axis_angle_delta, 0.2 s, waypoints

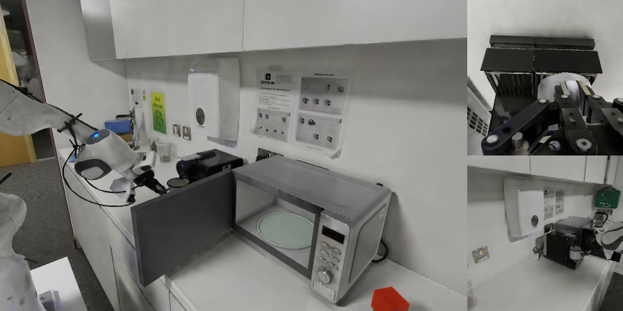R 485 40 122, 61 4 -79, -7 100 0, 14. Camera 97 -785 576, 63 71 -31, 75 -66 2

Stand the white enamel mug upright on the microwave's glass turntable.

position: -0.9 -0.3 0.1; rotation: -0.13 0.12 0.98 0.1; gripper: 0.0
